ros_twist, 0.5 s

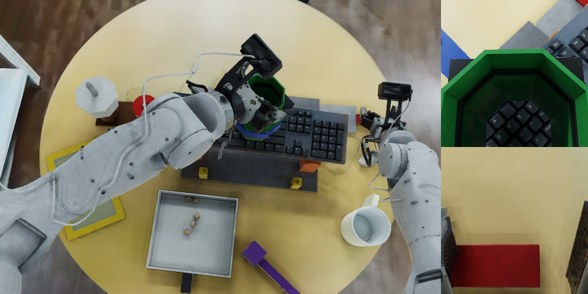R 679 -338 30, 79 3 -62, 4 -100 0, 72. L 563 -24 290, 65 -59 -48, -68 -74 -2, 119. Camera 221 22 918, 31 5 -95, 16 -99 0

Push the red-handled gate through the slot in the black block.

right_twist: {linear: {x: -0.008, y: 0.002, z: 0.026}, angular: {x: 0.00, y: 0.01, z: 0.01}}
right_gripper: {position: 0.086}
left_twist: {linear: {x: -0.004, y: 0.004, z: 0.028}, angular: {x: 0.00, y: 0.00, z: 0.00}}
left_gripper: {position: 0.119}
